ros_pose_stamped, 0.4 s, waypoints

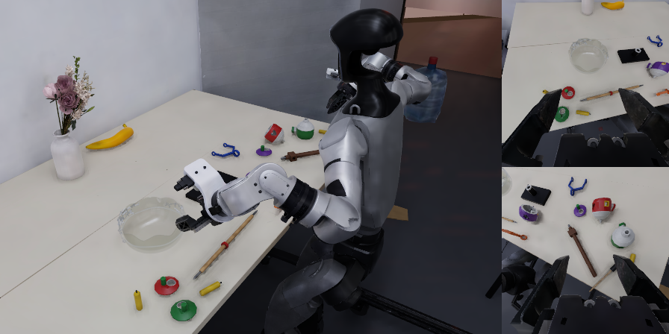R 211 -327 148, 51 39 -77, 41 -89 -17, 66. L 194 365 192, 75 -18 -64, -18 -98 6, 86. Camera -264 889 718, 46 -72 -52, -84 -54 0
right_pose: {position: {x: 0.2108, y: -0.3273, z: 0.1478}, orientation: {x: -0.924, y: -0.173, z: -0.305, w: 0.151}}
right_gripper: {position: 0.0664}
left_pose: {position: {x: 0.1939, y: 0.3651, z: 0.1920}, orientation: {x: 0.903, y: -0.069, z: 0.419, w: 0.066}}
left_gripper: {position: 0.0856}

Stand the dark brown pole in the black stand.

right_pose: {position: {x: 0.2283, y: -0.2851, z: 0.1038}, orientation: {x: -0.920, y: -0.308, z: -0.171, w: 0.172}}
right_gripper: {position: 0.0458}
left_pose: {position: {x: 0.1939, y: 0.3651, z: 0.1920}, orientation: {x: 0.903, y: -0.068, z: 0.418, w: 0.066}}
